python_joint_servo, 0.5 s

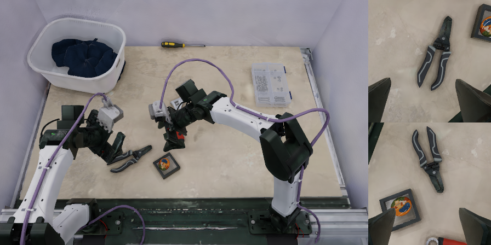R joints 42 109 81 -29 -48 -46, 258 76 118, -22 80 -56, 97 25 -3, 87. L joints 0 57 45 -46 27 34, 229 244 131, 46 -46 -76, -68 -73 3, 88. Camera -162 15 962, 49 -1 -87, -1 -100 1
right.servo_j([0.734, 1.910, 1.422, -0.498, -0.834, -0.804])
right.gripper.move(0.087)
left.servo_j([0.004, 1.002, 0.788, -0.802, 0.479, 0.602])
left.gripper.move(0.088)

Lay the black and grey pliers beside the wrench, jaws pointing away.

right.servo_j([0.323, 1.534, 0.981, -0.336, -0.887, -0.751])
right.gripper.move(0.088)
left.servo_j([-0.197, 1.150, 0.696, -0.658, 0.438, 0.713])
